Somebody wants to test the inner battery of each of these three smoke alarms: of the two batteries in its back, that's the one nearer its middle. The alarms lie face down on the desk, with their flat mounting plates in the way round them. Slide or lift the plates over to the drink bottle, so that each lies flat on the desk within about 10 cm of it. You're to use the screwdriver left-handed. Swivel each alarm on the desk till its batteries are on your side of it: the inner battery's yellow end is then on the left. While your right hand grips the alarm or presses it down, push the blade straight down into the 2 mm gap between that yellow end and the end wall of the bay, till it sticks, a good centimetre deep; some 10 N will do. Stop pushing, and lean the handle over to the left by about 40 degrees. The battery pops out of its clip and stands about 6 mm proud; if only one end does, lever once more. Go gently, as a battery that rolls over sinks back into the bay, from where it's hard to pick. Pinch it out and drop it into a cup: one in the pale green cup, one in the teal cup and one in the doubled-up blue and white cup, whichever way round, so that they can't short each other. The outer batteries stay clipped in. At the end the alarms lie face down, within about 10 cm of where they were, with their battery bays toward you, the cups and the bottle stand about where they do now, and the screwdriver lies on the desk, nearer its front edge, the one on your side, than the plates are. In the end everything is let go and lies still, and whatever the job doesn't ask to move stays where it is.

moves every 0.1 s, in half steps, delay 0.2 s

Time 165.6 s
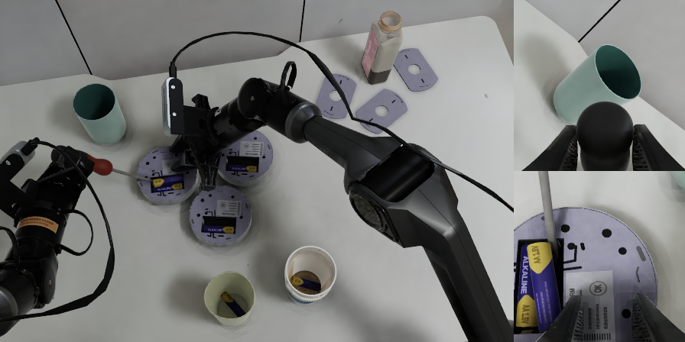C566 R461724350435576494489499599026 L426693337497543590572439531029

R511502506 L498492502
R509504506 L500494502
R509504506 L502496502
R509502506 L502496502
R509502506 L502496502
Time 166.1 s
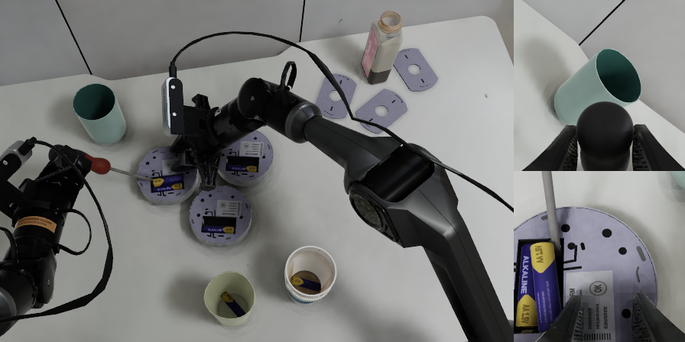C566 R461724350435576494489499599026 L425693338496542591572438532029

R509504506 L502496502
R509504506 L504496501
R509502506 L504496501
R509502506 L504498501
R509504506
R509504506
R509502506
R509502506
R509500506
R509494506
R509492508
R509488506
R509484506
R507482505
R507472505
R505464505
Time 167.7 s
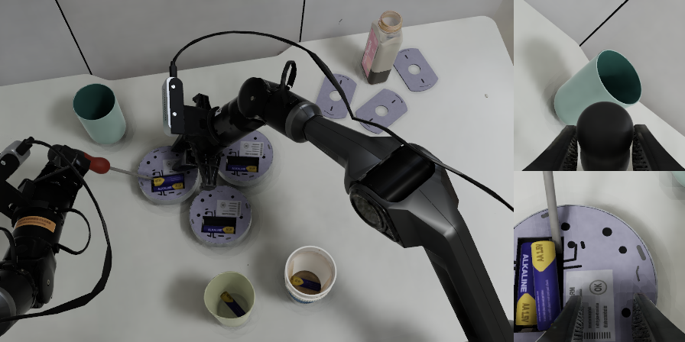C566 R462724350436577494489499599026 L425693338496542591571437532029

R505444505
R501422506
R499406508
R492390511504502509500
R482390511506502513500
